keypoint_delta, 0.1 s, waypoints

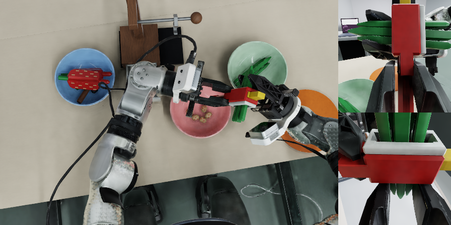R 143 621 183, -75 -46 47, 45 -88 -13, 23. L 117 654 152, 97 -9 -25, -25 2 -97, 15. Camera 816, 0 98 19, 100 0 0

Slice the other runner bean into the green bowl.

R500498503502496499497504500 L497496493504503516496503487
